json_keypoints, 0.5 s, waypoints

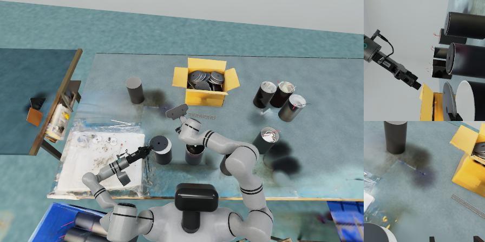R 454 26 274, 53 5 -85, 41 -89 20, 63. L 363 198 198, 55 -84 0, -10 -7 -99, 3. Camera -82 45 1189, 53 0 -85, 2 -100 2
{"right": {"points": [390.0, 19.5, 375.1, 436.8, 63.1, 265.4, 470.8, -11.0, 282.0]}, "left": {"points": [297.4, 297.8, 197.5, 362.1, 196.7, 186.1, 364.5, 198.4, 209.3]}}

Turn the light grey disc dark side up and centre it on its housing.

{"right": {"points": [390.0, 19.5, 375.1, 436.6, 63.4, 265.3, 471.0, -11.4, 282.1]}, "left": {"points": [296.2, 299.9, 182.0, 362.6, 199.9, 171.9, 363.2, 200.3, 191.8]}}
